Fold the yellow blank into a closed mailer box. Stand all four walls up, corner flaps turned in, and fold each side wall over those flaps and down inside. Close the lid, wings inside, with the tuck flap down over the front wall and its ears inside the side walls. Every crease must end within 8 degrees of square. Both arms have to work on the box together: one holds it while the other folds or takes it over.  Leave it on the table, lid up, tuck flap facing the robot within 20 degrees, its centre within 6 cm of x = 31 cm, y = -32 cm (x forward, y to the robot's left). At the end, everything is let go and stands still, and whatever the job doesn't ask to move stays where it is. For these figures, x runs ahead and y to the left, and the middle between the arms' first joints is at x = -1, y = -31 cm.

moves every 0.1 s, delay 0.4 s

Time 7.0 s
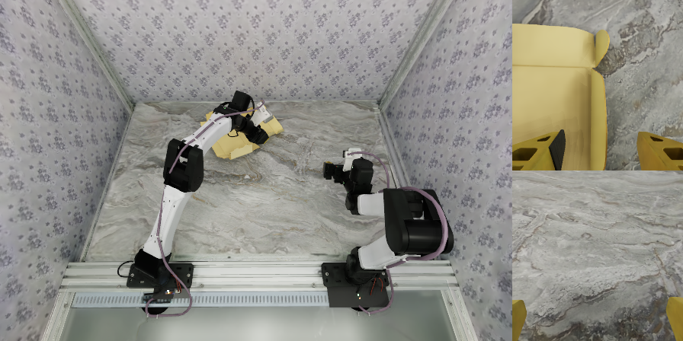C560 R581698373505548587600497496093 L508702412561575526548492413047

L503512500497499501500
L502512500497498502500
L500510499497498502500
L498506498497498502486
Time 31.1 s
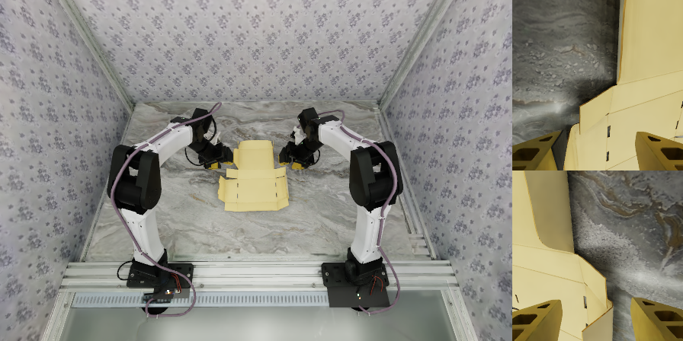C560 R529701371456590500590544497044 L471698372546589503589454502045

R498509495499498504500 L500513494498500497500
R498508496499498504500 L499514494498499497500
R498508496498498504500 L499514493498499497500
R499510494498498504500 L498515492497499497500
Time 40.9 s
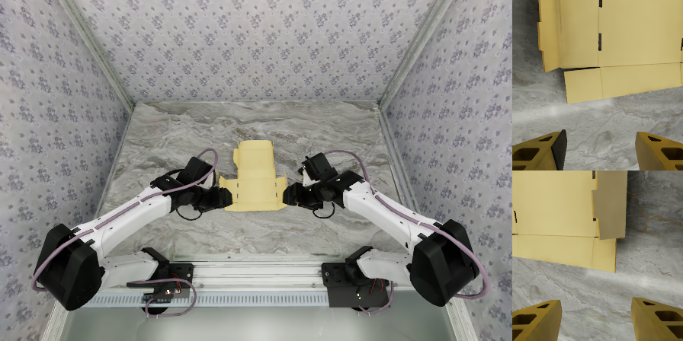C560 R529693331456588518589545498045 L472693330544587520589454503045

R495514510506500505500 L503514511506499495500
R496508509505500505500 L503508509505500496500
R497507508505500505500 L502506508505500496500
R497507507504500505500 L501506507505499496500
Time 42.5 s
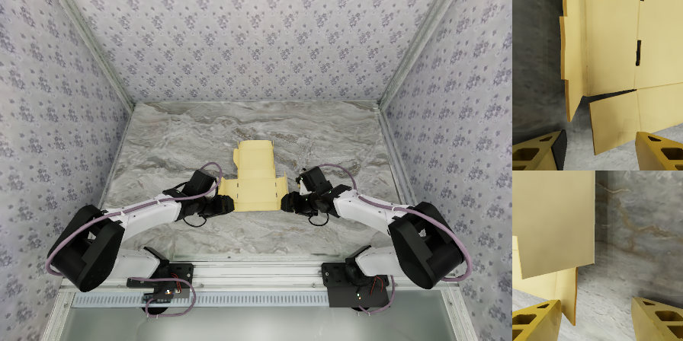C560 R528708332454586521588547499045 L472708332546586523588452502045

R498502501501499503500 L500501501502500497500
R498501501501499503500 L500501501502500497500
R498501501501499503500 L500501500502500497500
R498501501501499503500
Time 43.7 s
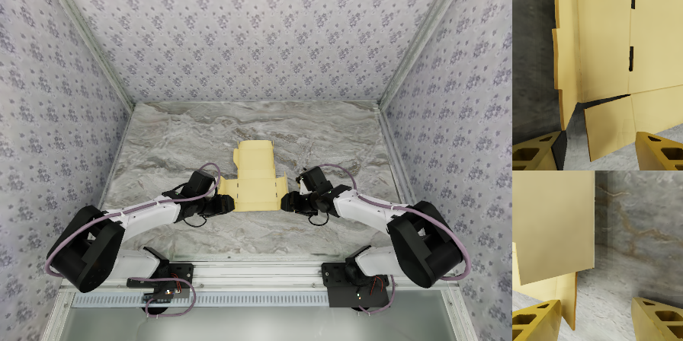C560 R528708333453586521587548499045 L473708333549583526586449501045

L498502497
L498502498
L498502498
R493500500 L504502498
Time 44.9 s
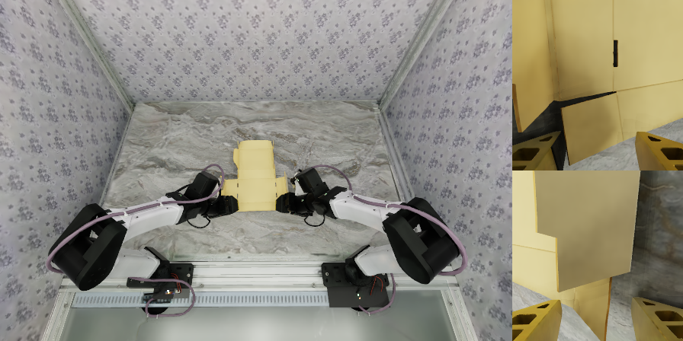C560 R523708332448583520585552504045 L477708332551582525585448500045

R501490503502508491500 L506485509504495507500
R510500502499508492500 L499495506502496506500
R509501501499507494500 L500497504501497505500
R507499501499505495500 L503495505501498503500
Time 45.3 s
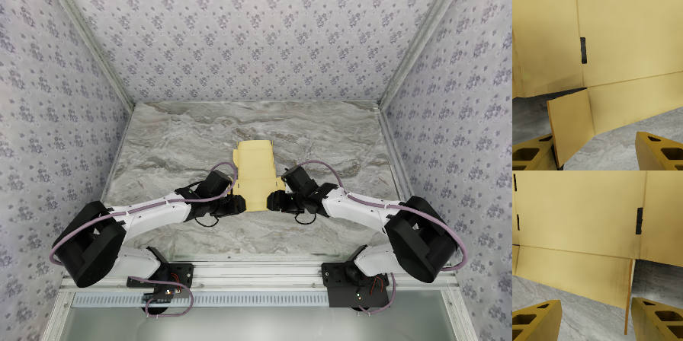C560 R515702333452585524588548507045 L483703332545585526589453499045

R505498501500505496500 L504494505502499502500
R505498501500504496500 L505492506
R504498501500504496500 L505492507503499501500
R504498501500504496500 L505492506
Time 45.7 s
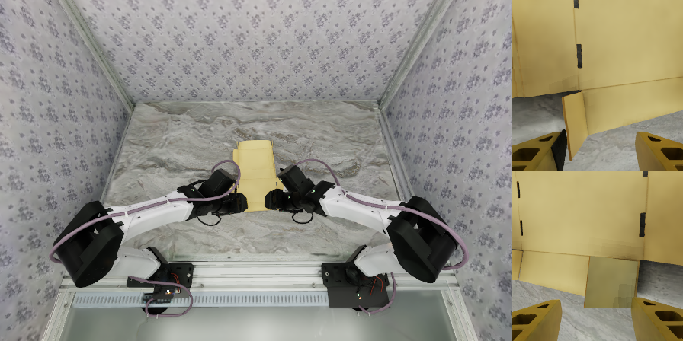C560 R515701333456586526590544504045 L483702332541587528590457501045

R504498501500504496500 L505492506
R504498501500504496500 L505492506
R504498501500504496500 L505492506
R504498501500504496500 L505492506
R503497501500503497500 L505492506
R501496502 L504494505
R500497502 L502498503
R500498501
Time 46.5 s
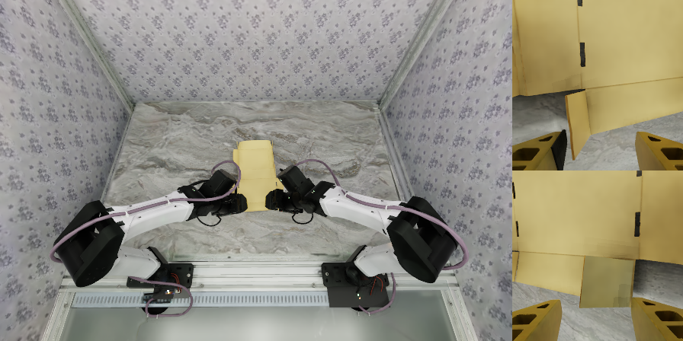C560 R516702333458587526590543503045 L483702332540587528591458501045

R499498501
R499497501
R499497501
R499497501
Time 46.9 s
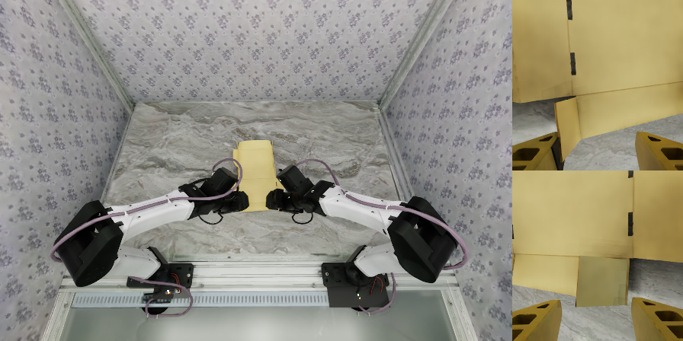C560 R517702333460588527591541501045 L484700333540587530591458501045

R499497501
R498497502
R499497502
R499498501
R499498501
R499498501
R499501502500499495500
R499503503500499489500
R499506503500498484500
R502509502500498481500
R507511501500498479500
R509512501499498478500
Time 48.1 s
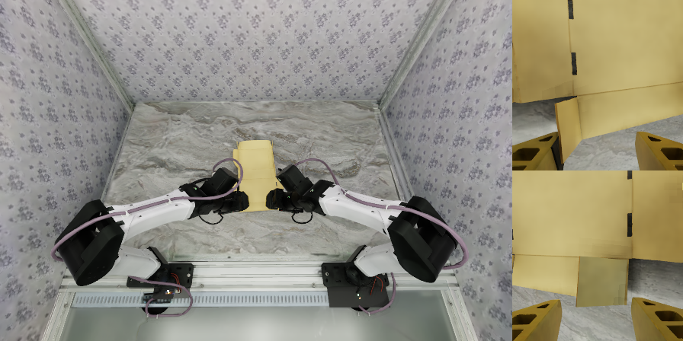C560 R516701334462589527592539501045 L484701333539587530591459501045

R510512501499499479500
R511512500499499480500
R511511499499499480500
R512511499498499480500
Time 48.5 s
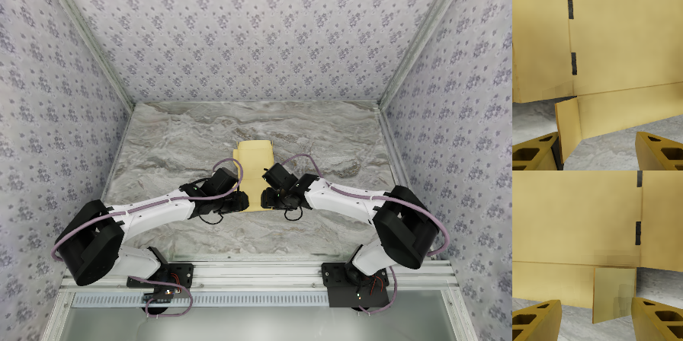C560 R514702335476593526597524503045 L484701333539587530591459501045

R513508499499500484485
R517506498499500487485
R519504497499501490480
R518503497499500491487
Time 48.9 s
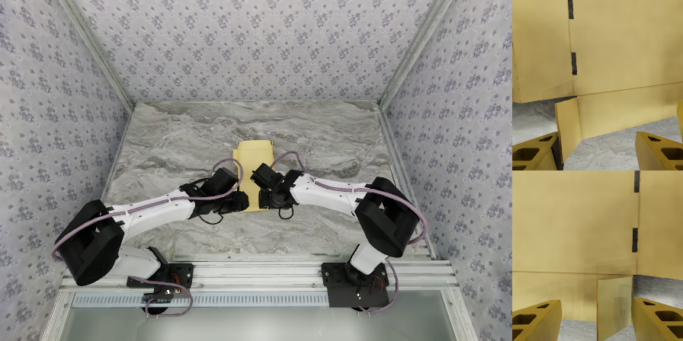C560 R513704336491596526600508505045 L484701333539587530591459501045

R515503498499500493485
R513503499499500494491
R512503499499500495486
R512502499499500496490
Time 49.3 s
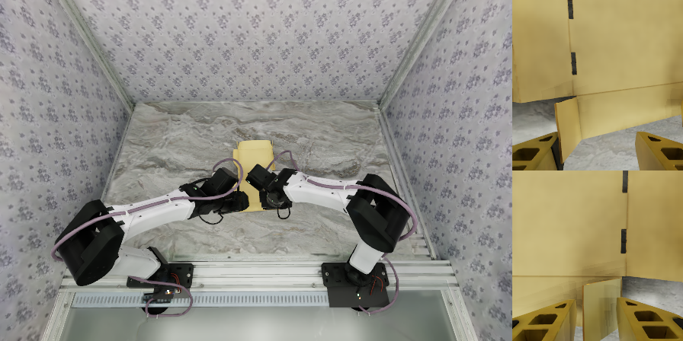C560 R515705336500597526600499505022 L484701333539587530591459501045

R511502498499500496500
R510503498499499496500
R510503498499499496500
R510503498499500496500
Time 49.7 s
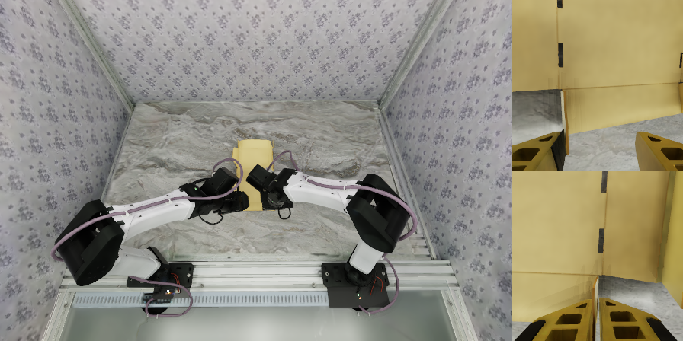C560 R517705336502597526600497504001 L484701333539587530591459501045

R510503498499499496500
R510503498499499496500
R510503498499499496500
R510503498499499496500
R510503498499499496500
R510503498499500497500
R509503498499500497500
R508502497
R507502497
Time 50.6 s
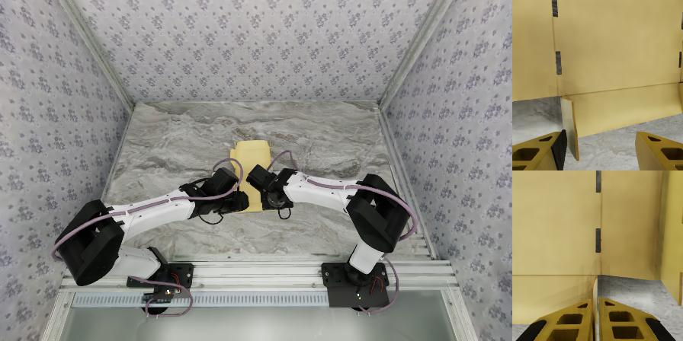C560 R517705336502596526600497504001 L484701333539587530591459501045

R507502497
R507502497
R506502497
R506502497
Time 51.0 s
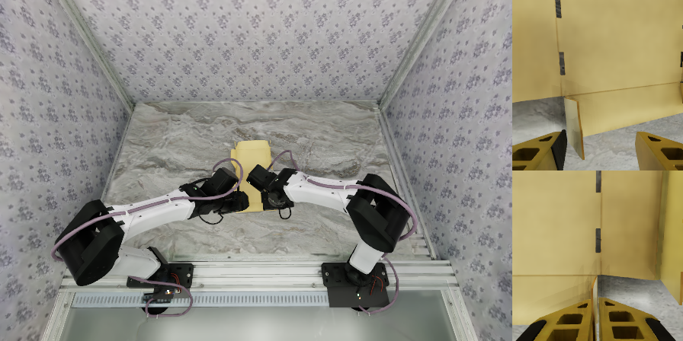C560 R518705336503596526600495505001 L484701333539587530591459501045

R506502497
R506502497
R506502497
R506502497
R506502497
R505502498
R504502498
R503502498
R503502498
R502502499499500499532
R501501499499500499532
R498500501500500500520 L494487495
R493498504 L488474491
R492497504502500503500 L486469490
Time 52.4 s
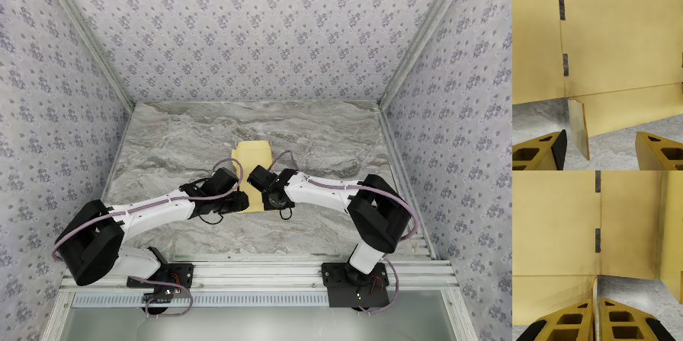C560 R518705336504596526600495505006 L484701333539587530591459501045

R491485501502500503500 L487466502495501502500
R491472497502500503500 L487472512489502507500
R490460495502500503500 L485477520484504511500
R486449496503500505500 L482483517481506513500
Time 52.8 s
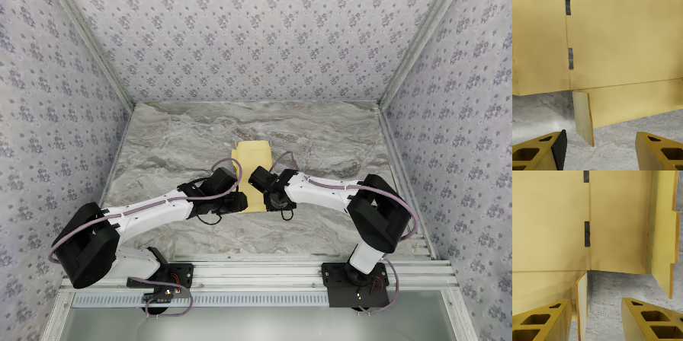C560 R520706335506597525600493505031 L483698332539587529591459502045

R485455498502496509513 L480496516485506511505
R488466498500493512513 L480504519490505509505
R490476498497490513506 L481510523495504508500
R488479498496487516500 L485509530498504506500
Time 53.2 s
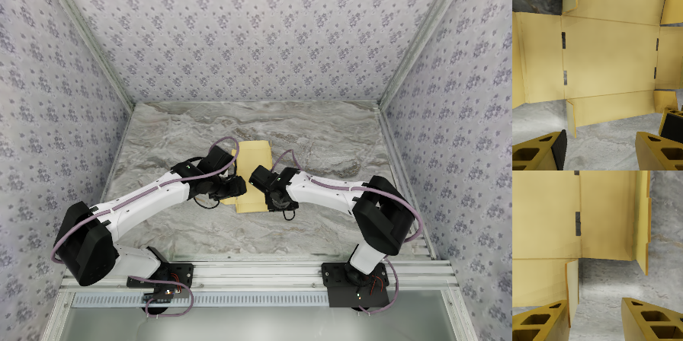C560 R521701333508597523599491505031 L482685340535590525593462505045

R487482497495485517500 L487507537501503505500
R486483496495483518500 L487505540503502505500
R482481497495482519500 L487505541504502505500
R480480498496482520500 L487505542504501506500
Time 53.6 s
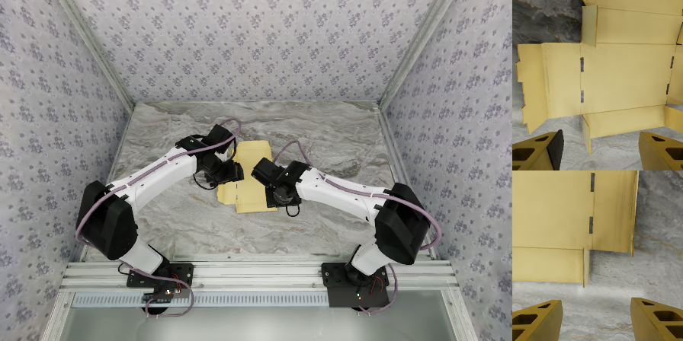C560 R521692333500597525599498510044 L478685350528595517595471507049

R479479498496482520500 L485506542504501506500
R478484498500481515500 L484506544504501507500
R476488498504480510500 L483507543504500507500
R476491499506479506500 L483507542504500507500
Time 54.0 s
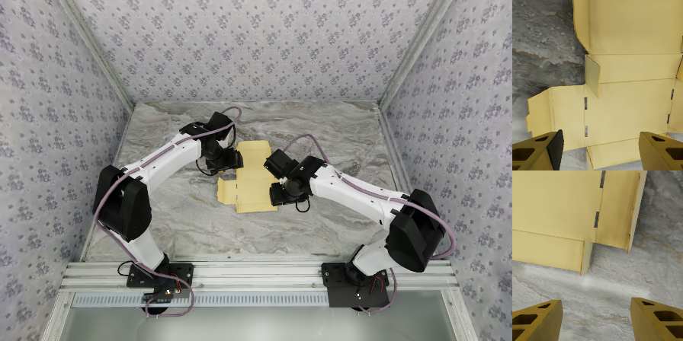C560 R522688333488598518597508521044 L478686363526595520596472505049

R478492500505484506500 L484507527502501506500
R477493501508482504500 L486506513500501505500
R475494502510479502500 L487505503499501504500
R473496503513475501500 L489505501499501504500
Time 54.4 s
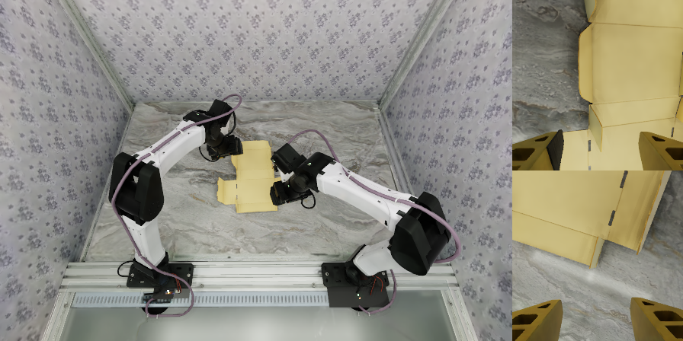C560 R522687332480597514592514536044 L476687379523594526597475505049

R473497506515474500500 L489505501499501504500
R474498509516474499500 L489505501499500504500
R473499510517473498500 L490505501499500503500
R473499511517473498500 L490505501499500503500
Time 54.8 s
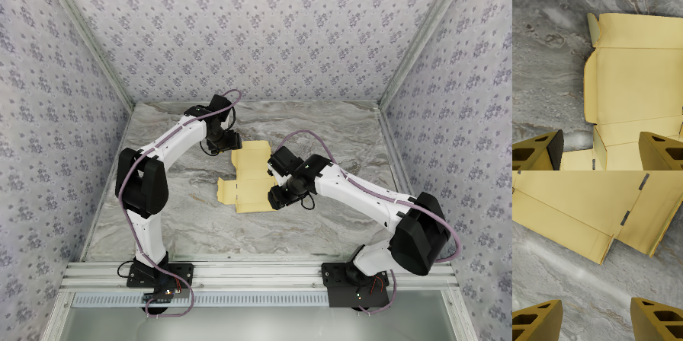C560 R520687331480597514586511550044 L476687382522594527597477504049

R473501511517473498500 L490505501499500503500
R472501511517473498500 L490505501499500503500
R471500510517473498500 L490505501499500503500
R470500510517473499500 L490505501499500503500
